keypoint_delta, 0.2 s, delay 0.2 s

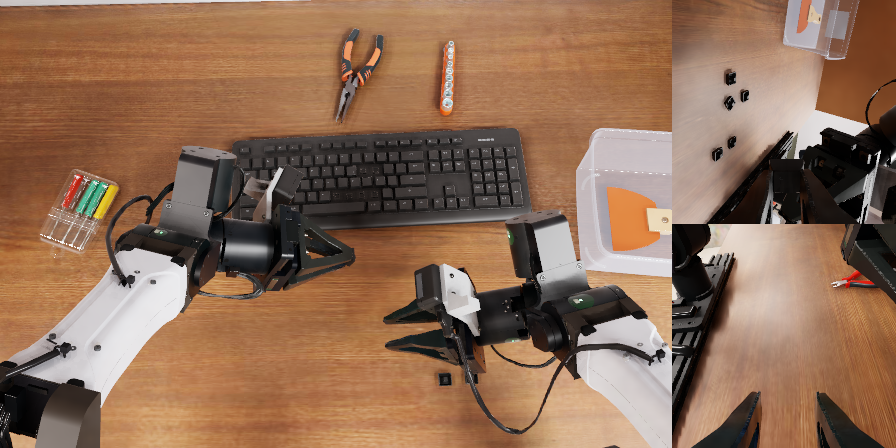R 75 747 160, -92 37 -7, -3 12 99, 27. L 11 741 247, 92 39 3, 38 -91 13, 15. Camera 897, 1 93 36, 100 -1 0

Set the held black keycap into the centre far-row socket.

R503490490548584525549568517 L532490550462578506448559513
